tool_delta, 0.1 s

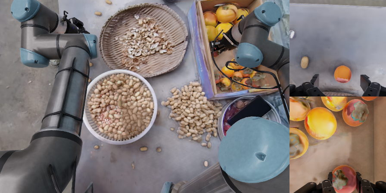R 377 853 325, -13 99 -2, -98 -13 -13, 42. L -177 838 337, 40 91 5, -13 0 99, 80. Camera 884, 7 99 14, 100 -7 0

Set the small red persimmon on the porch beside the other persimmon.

R501500498500500500460 L480496429501494502502
